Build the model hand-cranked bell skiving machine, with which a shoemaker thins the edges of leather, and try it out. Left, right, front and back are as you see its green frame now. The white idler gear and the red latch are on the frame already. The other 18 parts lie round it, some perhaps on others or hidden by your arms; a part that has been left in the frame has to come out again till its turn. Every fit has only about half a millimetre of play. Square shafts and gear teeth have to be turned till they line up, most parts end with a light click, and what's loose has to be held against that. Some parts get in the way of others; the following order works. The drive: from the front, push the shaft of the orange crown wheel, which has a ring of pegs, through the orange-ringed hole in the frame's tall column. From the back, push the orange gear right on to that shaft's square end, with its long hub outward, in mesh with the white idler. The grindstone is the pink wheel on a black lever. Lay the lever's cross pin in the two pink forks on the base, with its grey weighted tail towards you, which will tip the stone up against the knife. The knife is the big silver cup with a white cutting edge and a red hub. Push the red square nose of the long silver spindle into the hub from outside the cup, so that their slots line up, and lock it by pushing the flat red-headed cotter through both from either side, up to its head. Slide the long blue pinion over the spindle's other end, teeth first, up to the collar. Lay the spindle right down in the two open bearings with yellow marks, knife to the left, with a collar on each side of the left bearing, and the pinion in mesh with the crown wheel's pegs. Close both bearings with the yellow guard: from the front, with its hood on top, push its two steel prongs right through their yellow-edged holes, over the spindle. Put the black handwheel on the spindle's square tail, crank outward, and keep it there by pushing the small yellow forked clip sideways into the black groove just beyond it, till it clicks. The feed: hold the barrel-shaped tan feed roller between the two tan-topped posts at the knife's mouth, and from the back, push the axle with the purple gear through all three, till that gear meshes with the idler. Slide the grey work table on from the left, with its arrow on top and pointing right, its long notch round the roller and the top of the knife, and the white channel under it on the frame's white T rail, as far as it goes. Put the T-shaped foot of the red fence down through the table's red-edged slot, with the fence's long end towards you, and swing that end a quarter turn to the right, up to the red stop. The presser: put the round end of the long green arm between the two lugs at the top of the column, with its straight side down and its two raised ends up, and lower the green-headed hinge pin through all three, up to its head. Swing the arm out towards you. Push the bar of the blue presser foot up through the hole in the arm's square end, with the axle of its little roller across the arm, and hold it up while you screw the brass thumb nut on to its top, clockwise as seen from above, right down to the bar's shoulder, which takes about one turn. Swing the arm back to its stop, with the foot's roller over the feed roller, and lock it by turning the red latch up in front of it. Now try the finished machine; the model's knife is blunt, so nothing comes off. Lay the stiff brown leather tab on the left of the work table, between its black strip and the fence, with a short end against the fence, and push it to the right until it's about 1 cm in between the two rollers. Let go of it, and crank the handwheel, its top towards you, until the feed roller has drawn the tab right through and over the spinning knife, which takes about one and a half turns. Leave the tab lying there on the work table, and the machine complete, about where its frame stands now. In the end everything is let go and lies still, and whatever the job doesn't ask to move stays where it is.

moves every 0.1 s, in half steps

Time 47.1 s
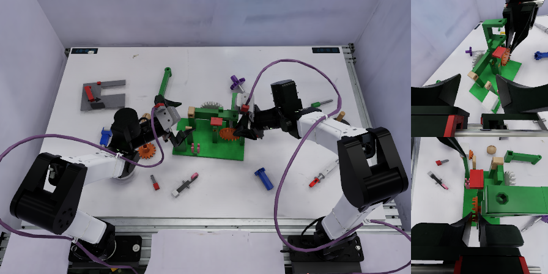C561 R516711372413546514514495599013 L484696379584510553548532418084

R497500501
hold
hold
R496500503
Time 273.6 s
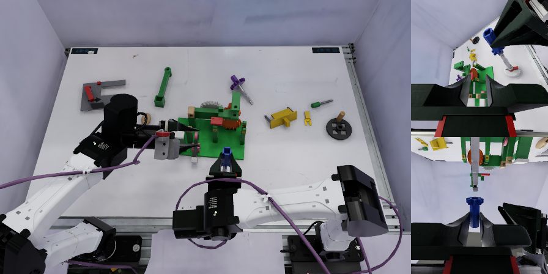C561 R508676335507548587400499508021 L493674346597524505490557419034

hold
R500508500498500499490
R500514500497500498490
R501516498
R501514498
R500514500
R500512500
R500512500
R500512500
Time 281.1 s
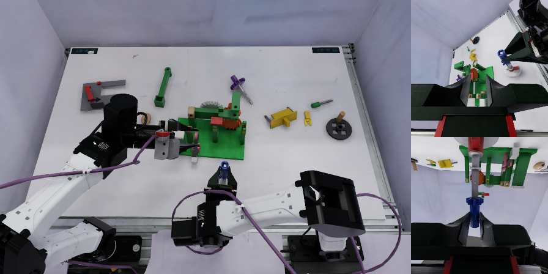C561 R507696334512549586401501513021 L493673346597524505490557419034

R503518504
R503518504
R503516504
R503516504
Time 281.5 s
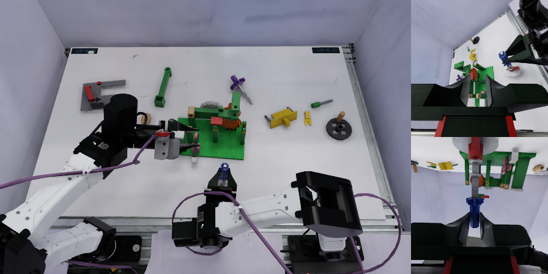C561 R507699334512549586401501513021 L493673346597524505490557419034

R503518504
R503516504
R503518504
R503518504
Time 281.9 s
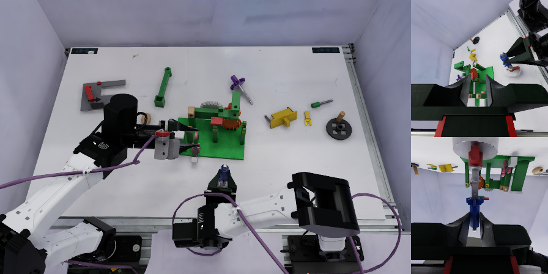C561 R507701334512549586401501513021 L493673346597524505490557419034

R503514504
R503516504
R503516504
R503516504
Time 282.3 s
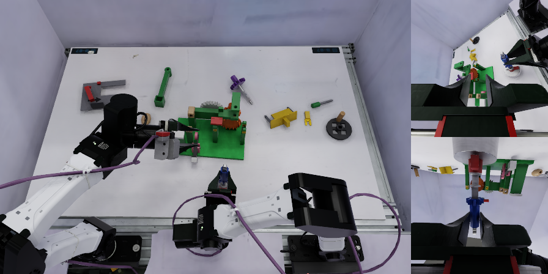C561 R507704334512549586401501513021 L493673346597524505490557419034

R503516504
R503518504
R503518504
R503518504
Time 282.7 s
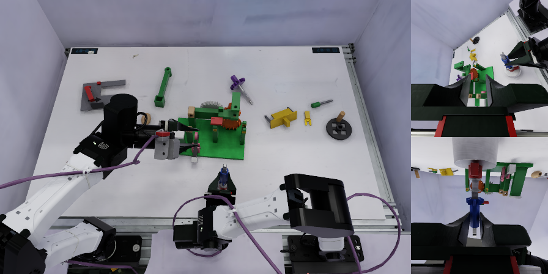C561 R507706334512549586401501513021 L493673346597524505490557419034

R503518504
R503516504
R503514504
R503512504
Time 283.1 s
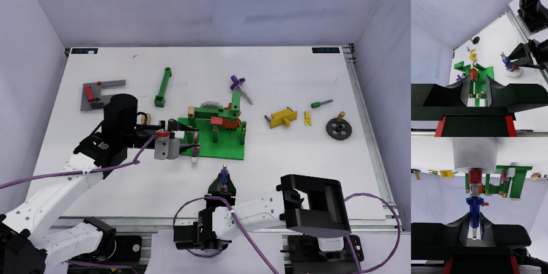C561 R507708334512550586401501513021 L493673346597524505490557419034

R503514504
R503514502498504503490
R504516500496504503490
R504514500495504502490
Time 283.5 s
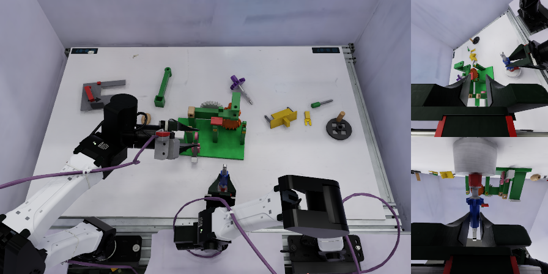C561 R507709334512549586401501513021 L493674346597524505490557419034

R505518498492504502490
R506522497490506501490
R506524497490506501490
R506524497490506501490
R506524497490506501490
R506524497490506501490
R506524497490506501490
R506524497490506501490
R506524497490506501490
R506524497490506501490
R506524497490506501490
R506524497490506501490
R506514497490506501490 L496506519496496500500
R506504497490506501490 L495510538492492498500
R508496498490506506490 L487518564487488495500
R507486499490506510490 L480520581483484493500
R509478500490508513490 L477516586483484490500
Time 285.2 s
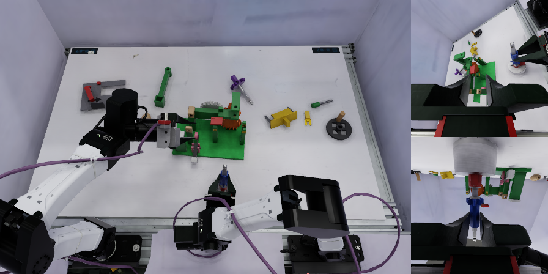C561 R508709334512550586401500513021 L490679356596526511496551414034

R511476501490508522490 L476510580485486487500
R511476504492508530490 L474508575485488485500
R511474509496508537490 L471510573485488485500
R509476509498508533490 L481500551489494487500
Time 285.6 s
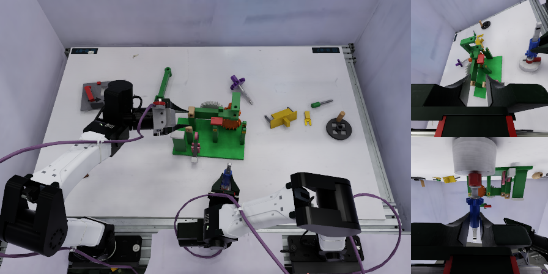C561 R510709334510555583402493516021 L485685370595524519507543410034

R503476511500508537490 L477502549489494487500
R499476511501508539490 L471506548489494487500
R500476512502508545490 L461516561487490486500
R498472515503510557490 L459520557487490486500
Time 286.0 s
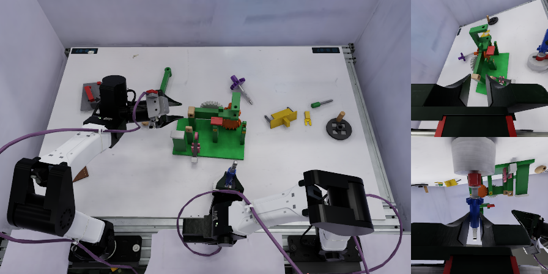C561 R512708335505556583403483518021 L480689379594522524515537408034

R497470517503510564490 L465518547487492486500
R495466518504510571490 L482500524492498489500
R492464518505510574490 L493488508499502490500
R491460520506510575490 L503482499499506493500
